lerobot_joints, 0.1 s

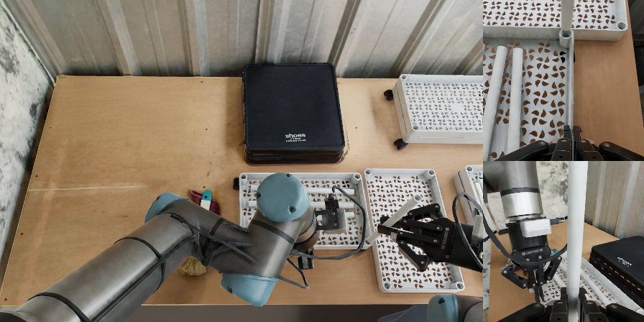R joints -97 -96 -156 20 149 -227, 341 -248 166, 42 81 -41, 89 -46 0, 13. L joints -120 -102 -124 -35 75 -119, 336 -117 51, 0 -29 -96, -100 2 0, 4. Camera 120 52 878, 46 -3 -89, -3 -100 2
{"right_j1.pos": -96.8, "right_j2.pos": -96.3, "right_j3.pos": -155.6, "right_j4.pos": 20.1, "right_j5.pos": 148.6, "right_j6.pos": -227.2, "right_grip.pos": 15, "left_j1.pos": -119.5, "left_j2.pos": -102.5, "left_j3.pos": -124.0, "left_j4.pos": -34.8, "left_j5.pos": 75.1, "left_j6.pos": -119.3, "left_grip.pos": 5}

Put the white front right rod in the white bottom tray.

{"right_j1.pos": -96.8, "right_j2.pos": -94.9, "right_j3.pos": -155.5, "right_j4.pos": 18.7, "right_j5.pos": 148.6, "right_j6.pos": -227.1, "right_grip.pos": 0, "left_j1.pos": -119.6, "left_j2.pos": -102.7, "left_j3.pos": -124.0, "left_j4.pos": -34.9, "left_j5.pos": 75.2, "left_j6.pos": -119.3, "left_grip.pos": 0}
